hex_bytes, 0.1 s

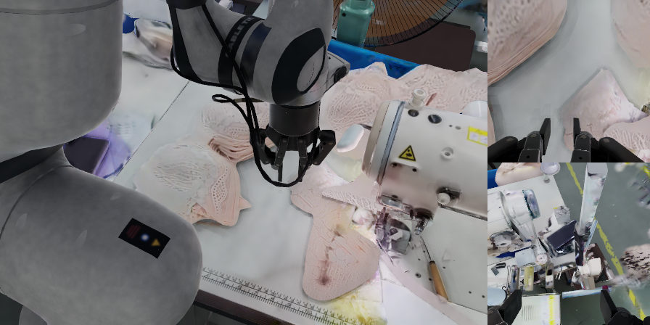R 579 321 90, 32 88 36, 75 0 -66, 89. L 88 690 653, 3 100 -2, 100 -3 -5, 30. Camera 724, 1 71 70, 100 -1 0

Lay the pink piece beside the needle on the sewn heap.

8008008008008008000178007FC816800800800A8D
